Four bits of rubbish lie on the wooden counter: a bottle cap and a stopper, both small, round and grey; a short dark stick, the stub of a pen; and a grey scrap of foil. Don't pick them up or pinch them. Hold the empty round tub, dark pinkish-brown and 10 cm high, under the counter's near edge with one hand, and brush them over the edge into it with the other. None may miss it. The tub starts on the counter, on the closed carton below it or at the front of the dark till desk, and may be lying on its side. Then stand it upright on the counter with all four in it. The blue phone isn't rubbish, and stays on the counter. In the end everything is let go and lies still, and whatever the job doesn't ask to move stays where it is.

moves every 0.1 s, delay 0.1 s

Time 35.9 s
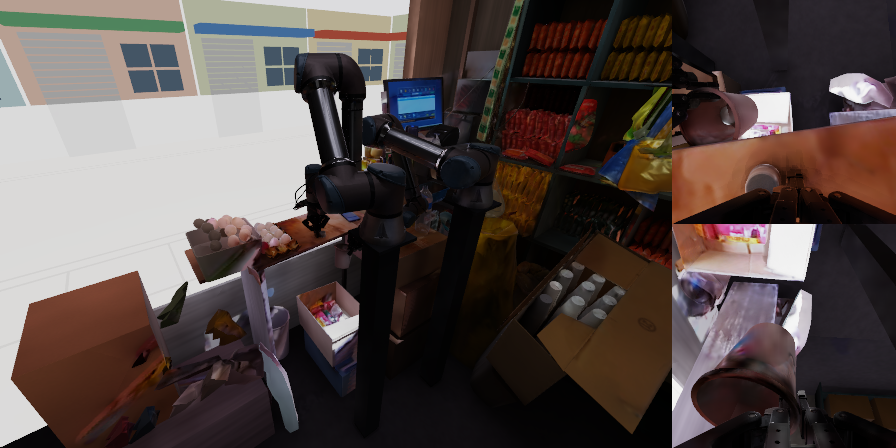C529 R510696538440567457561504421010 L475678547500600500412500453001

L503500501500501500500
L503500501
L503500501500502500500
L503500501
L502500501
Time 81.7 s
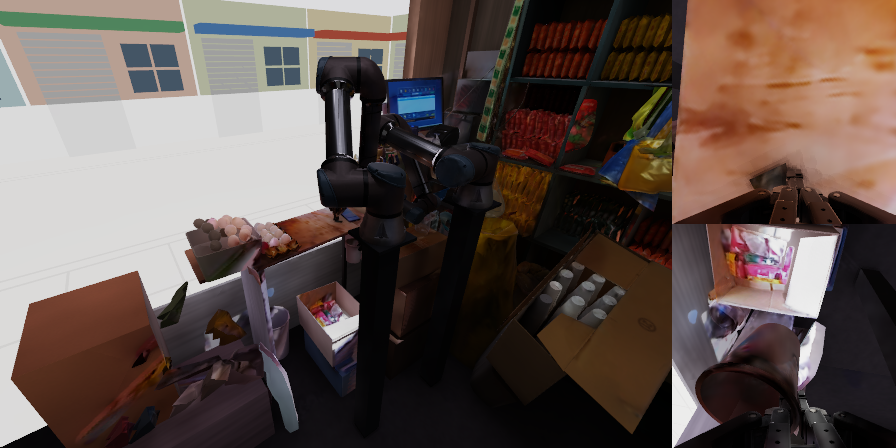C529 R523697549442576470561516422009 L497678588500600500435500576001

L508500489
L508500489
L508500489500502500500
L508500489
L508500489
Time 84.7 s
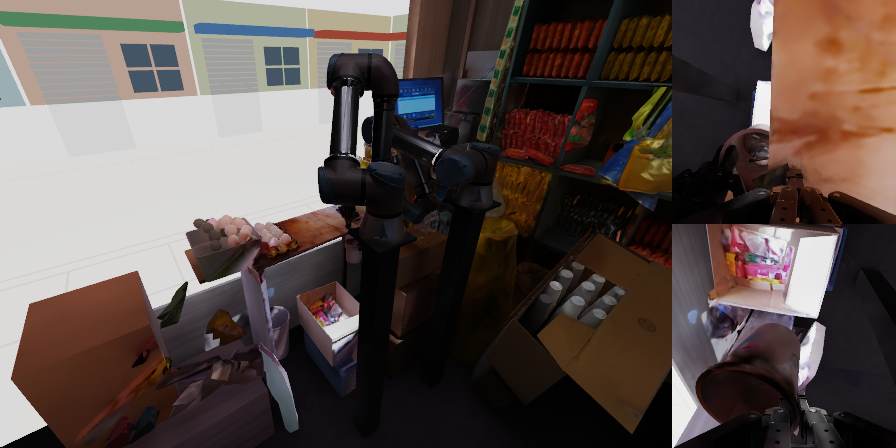C529 R523697549442576470561516422009 L512678569500600500438500579001

L508501488
L508501488
L508501488
L506501491
L504497493
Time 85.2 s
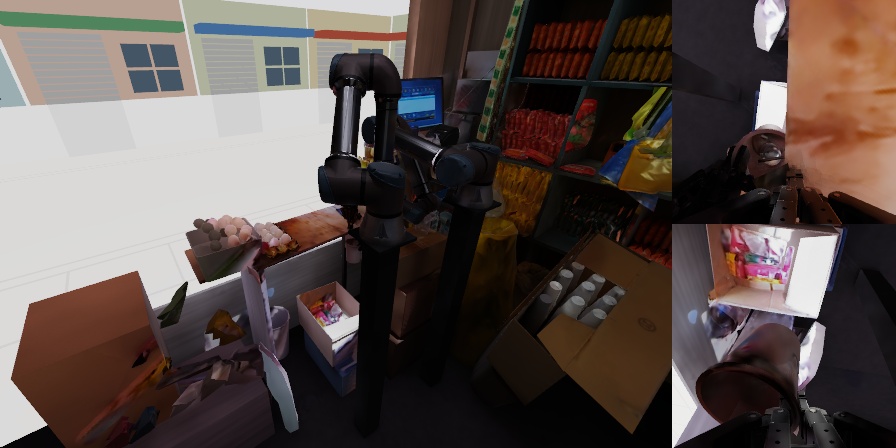C529 R523697549442576470561516422009 L514678566500600500438500579001

L502493496
L501488497
L501484499
L500482499
L500481500
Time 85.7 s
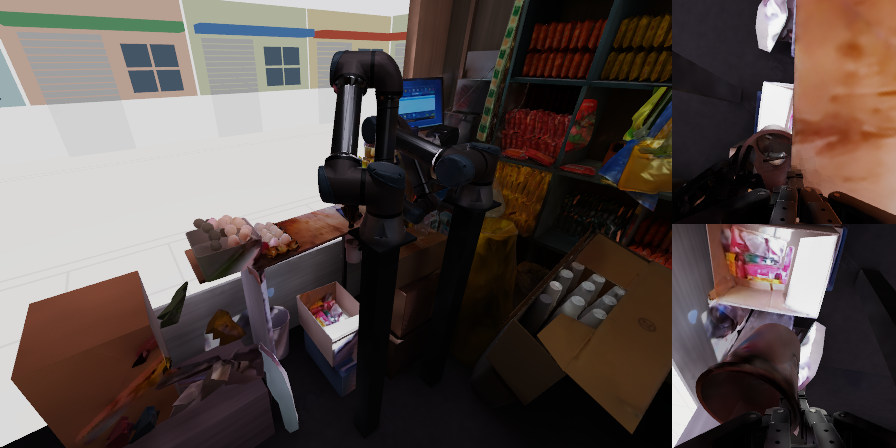C529 R523697549442576470561516422009 L515675565500600500438500579001

L500485500
L500490500
L500494499
L500497499
hold
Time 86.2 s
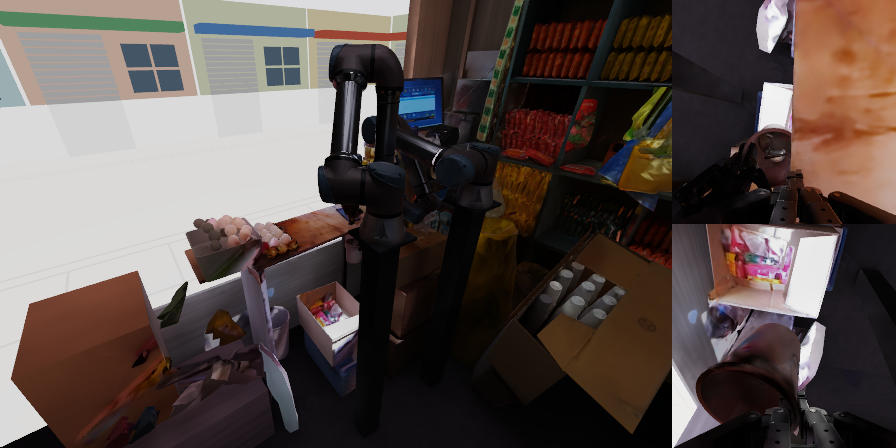C529 R523697549442576470561516422009 L515671565500600500438500579001

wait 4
R504500495 L497497497
R507500490 L493493493
R508500489 L492492492
R511500485 L490489490
R512500483 L489488489
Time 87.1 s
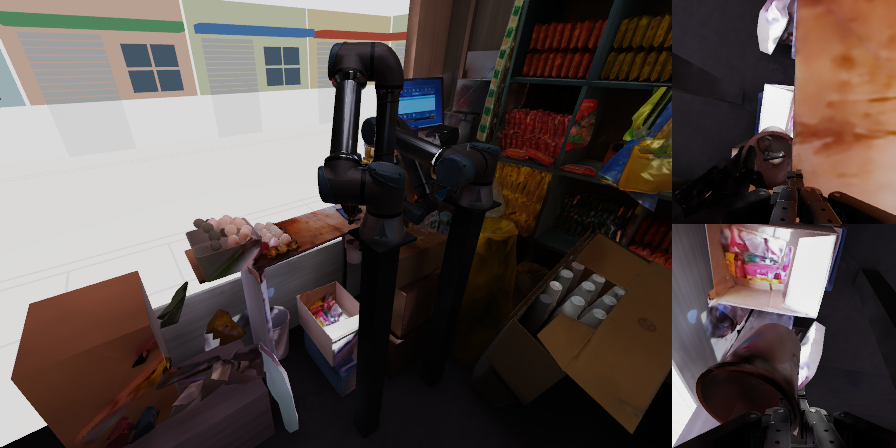C529 R524697548442576470561516422009 L514670563500600500438500579001

R511500484 L490489490
R510496484 L489488489
R509492484500501499490 L488487488
R507491486 L489488489
R505487489501502499490 L488488488
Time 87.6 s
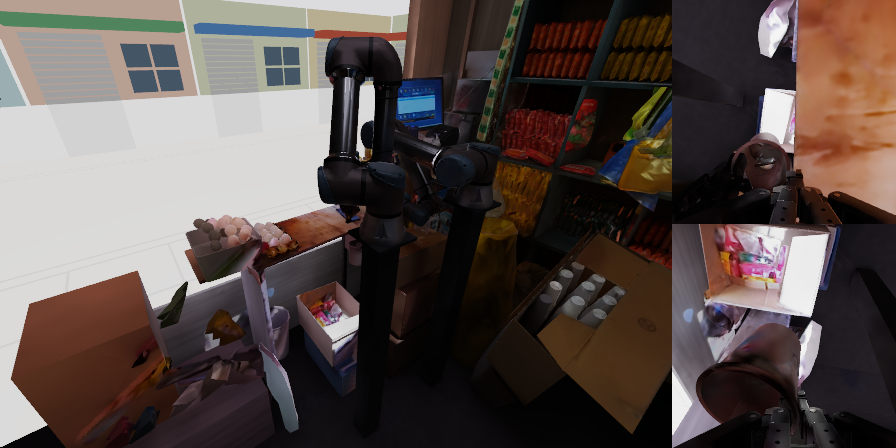C529 R527696543442576471561516422009 L511666560500600500438500579001

R502484492 L488487488
R500484494501502499490 L489489489
R498481497501503499490 L488488489
R497479498501503499490 L488487488
R497481498 L489488489
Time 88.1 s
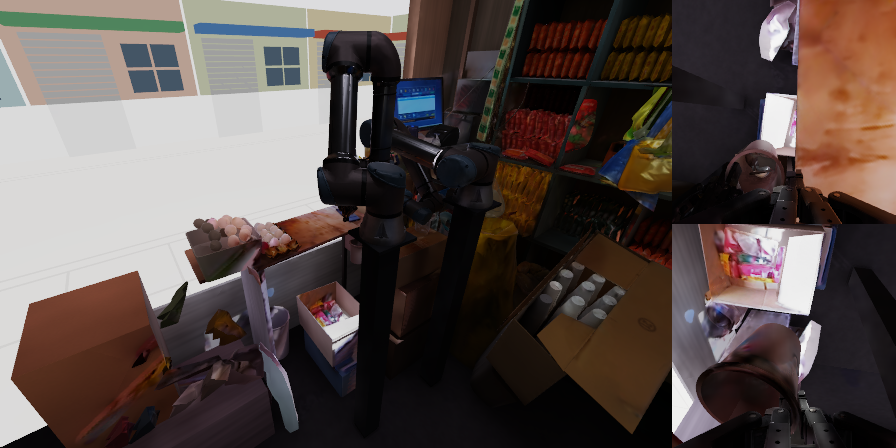C529 R528692541442577472559516421009 L508663557500600500438500579001

R496480498501502500490 L488488489
R496479498501502500490 L488487488
R496482499501502500490 L489489489
R496480499502503499490 L488488488
R496480499502503499490 L488487488
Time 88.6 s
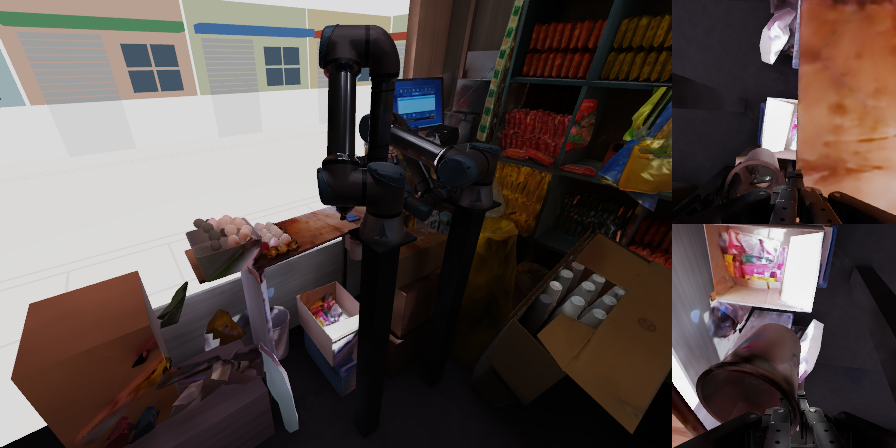C529 R526686541442577474557517420009 L505659553500600500438500579001

R497482499502503499490 L489489489
R496480499 L489488489
R496479498501502499490 L488487488
R497481498 L489488489
R497481498501502499490 L488488488
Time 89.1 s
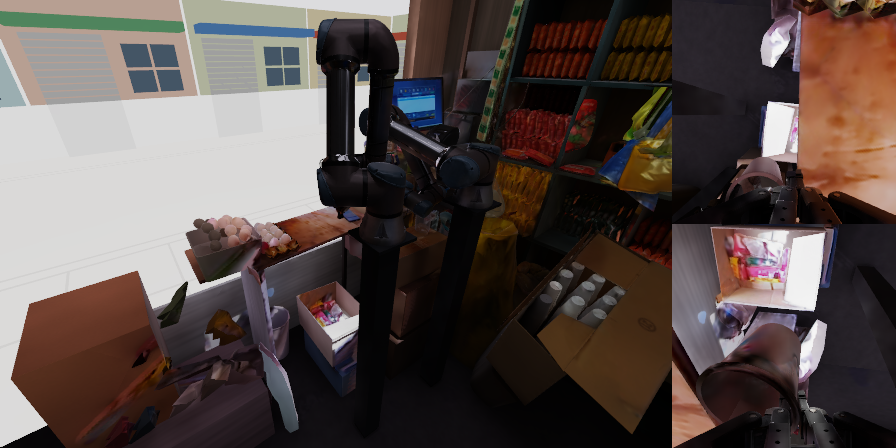C529 R525680540442578477555518419009 L501655550500600500438500579001

R497480498501503499490 L488487488
R497482498 L489489489
R496481499501503499490 L489488488
R495480499501503499490 L488487488
R496482499 L489489489
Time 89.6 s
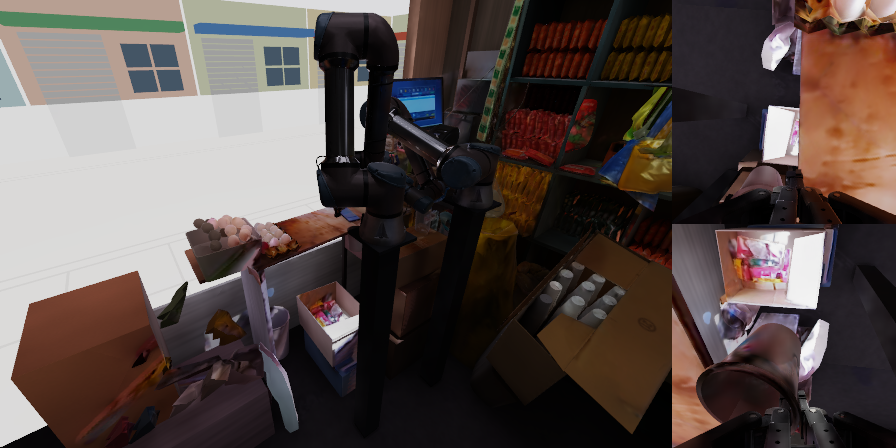C529 R524675540442579480554518417009 L498652547500600500438500579001

R496481499501503499490 L488488488
R495480498501503499490 L488487488
R496482499501503499490 L489489489
R495481499502503499490 L488488488
R494480499502503499490 L488487488
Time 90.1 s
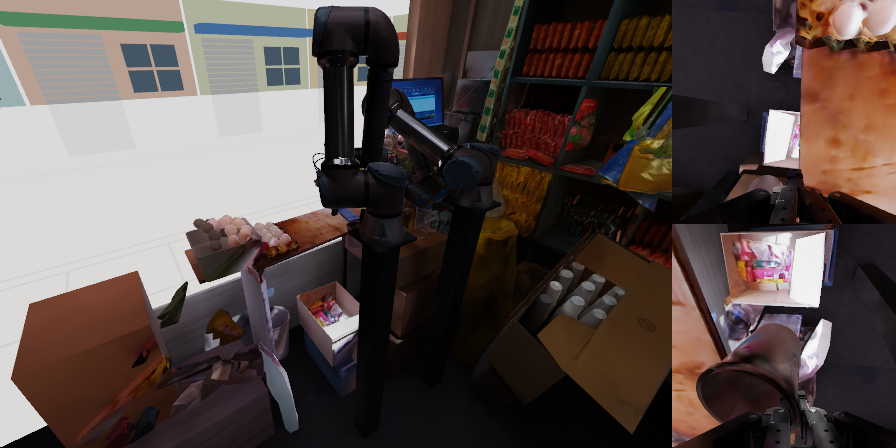C529 R523669540442579482551519416009 L495648543500600500438500579001

R495482499502503499490 L489489489
R494481499502504499490 L488488488
R494480499502504499490 L488487488
R494483499501503499490 L489488489
R493482500501503499490 L489488488500500500514
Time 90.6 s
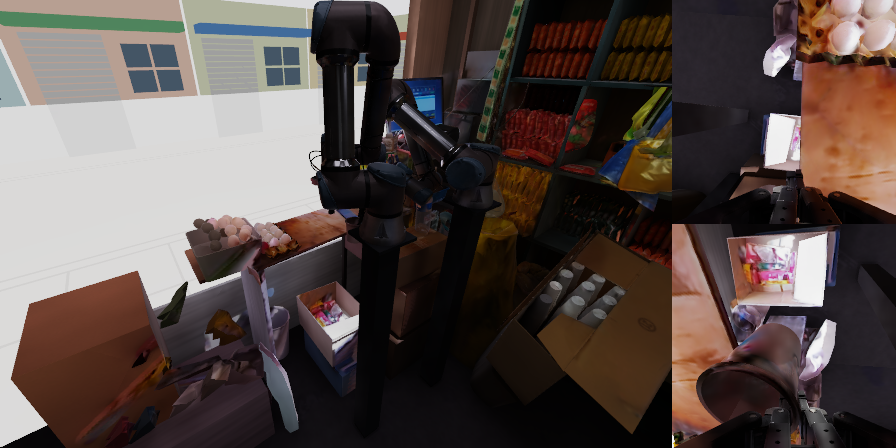C529 R521663540442580486548520415009 L492644540500600500438500579001

R492482501501504499490 L488487488500500500508
R493484501501503499490 L489489489500500500508
R491484504501503499490 L488488488500500500516
R490485506502503499490 L488487488500500500507
R490487507501503499490 L489489489500500500505
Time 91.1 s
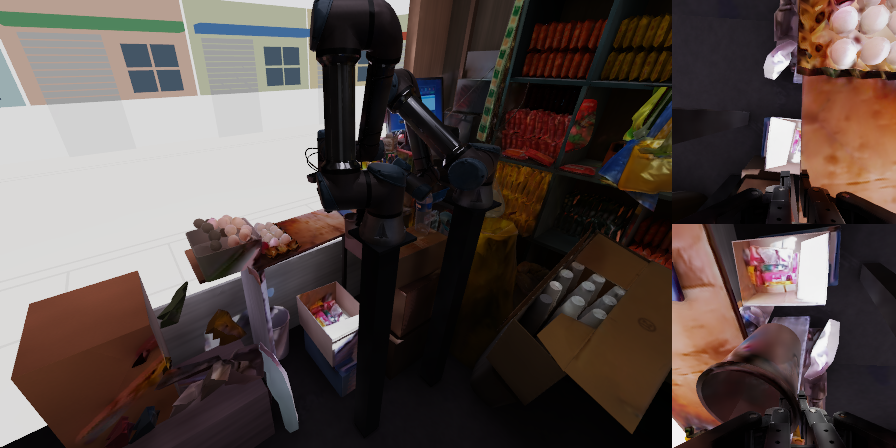C529 R518658540443581489546520413009 L489641536500600500438500579010

R488490511501503499490 L489488488500500500515
R487492513 L488487488500500500511
R488494512 L489488489500500500508
R487496514 L489488488500500500516
R486498516501501499490 L488487488500500500511
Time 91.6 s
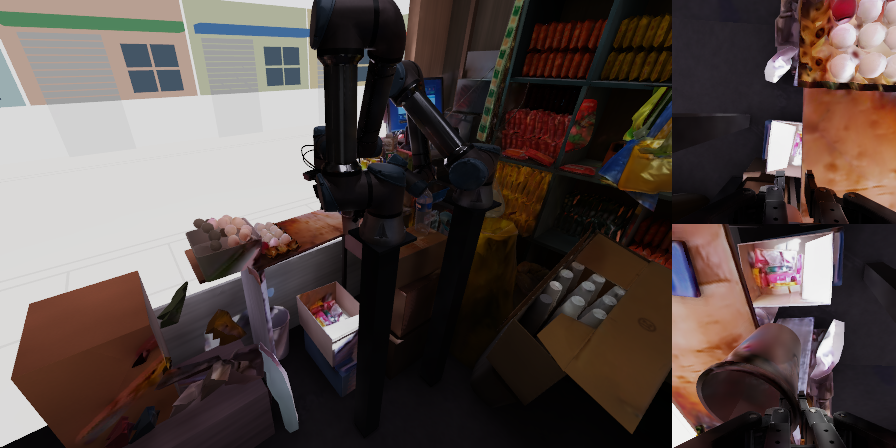C529 R515655543443582491544521413009 L485637533500600500438501579022

R488499515 L489488490500500500508
R487499516 L488487489500500500516
R487500517 L488487489500500500511
R488500515 L489488490500500500508
R487500516501501500490 L491490492501500500516
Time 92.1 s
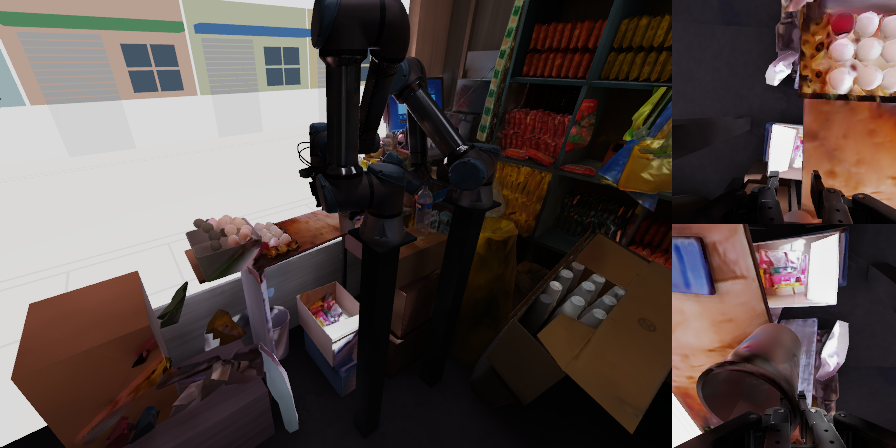C529 R511655547444582492543521412009 L482633529500600499439501579034

R487500517 L493492494501500500511
R488500515 L495495496501500500508
R487500517 L497497497500500500516
R487500517 L498498499500500500511
R488500516 L498499499500500501508
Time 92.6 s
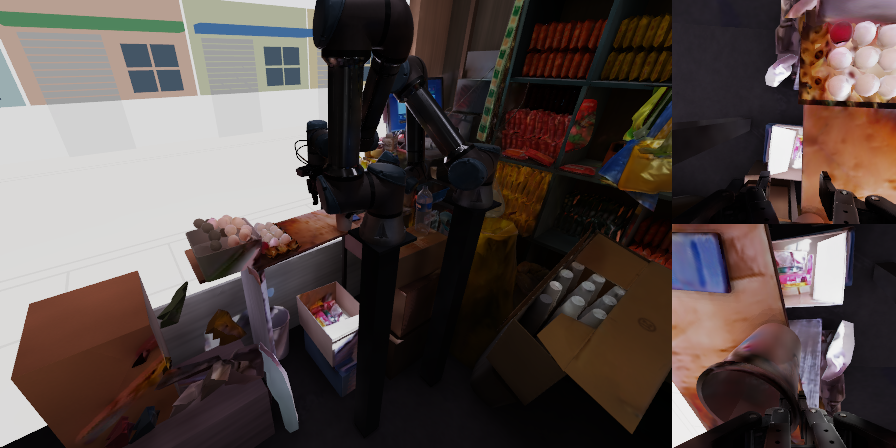C529 R508655552444582493543521412009 L480631527501600500439500579048

R488499515500501500490 L499499500500500501516
R488499514 L499499500500500501511
R489499514 L499500500500500500508
R491499512 L500500500500500500508
R491500511 L500500500500500500511
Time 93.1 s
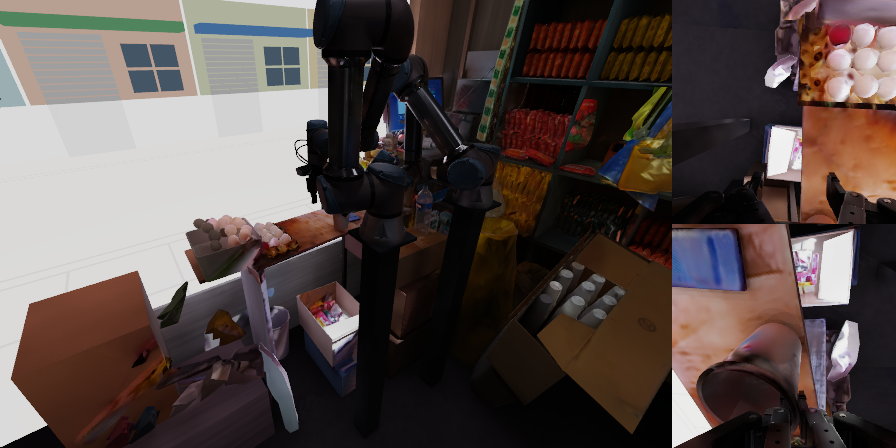C529 R504655556444582493542521412009 L480631527500600500439500579062

R492500510501501500490 L500500500500500500508
R492500510 L500500500500500500508
R492500510 L500500500500500500508
R493500509
R494500507
